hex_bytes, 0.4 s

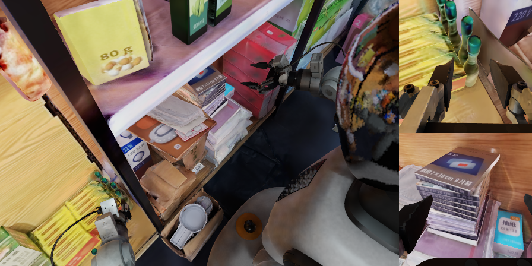R 165 663 655, -87 28 41, 42 -1 91, 92. L -294 907 272, -28 67 69, 93 0 37, 38. Camera 1118, 0 85 53, 100 0 0

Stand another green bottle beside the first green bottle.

80080080080080080000082A82E836800800800968
